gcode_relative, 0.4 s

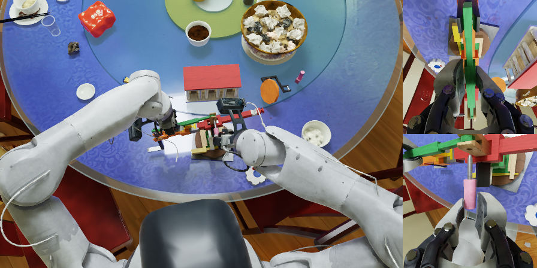R 388 -63 244, 42 41 -81, 18 -91 -37, 14. L 439 73 210, 5 -20 -98, 98 19 1, 12. Camera 58 -22 1139, 36 1 -93, 1 -100 -1

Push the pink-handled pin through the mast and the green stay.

T1 G91 G1 X0.8 Y0.4 Z-0.4 A0.0 B0.0 C0.0 S0.0
T2 G91 G1 X0.0 Y-1.7 Z-0.3 A-0.1 B0.1 C0.0 S0.0
